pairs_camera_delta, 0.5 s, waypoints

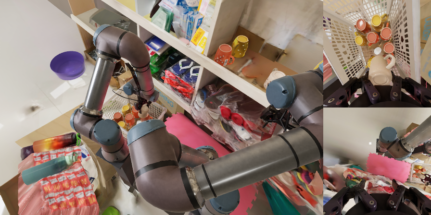R 420 86 725, -1 57 82, -88 -40 27, 88. L -129 22 1477, 4 79 61, 75 -43 51, 68. Camera 1723, 0 -57 -82

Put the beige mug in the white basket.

R: position x=+0 y=+0 z=+0 | L: position x=-99 y=+130 z=+65 rotation rx=-9.9 ry=+5.2 rz=+4.4 grip=-41
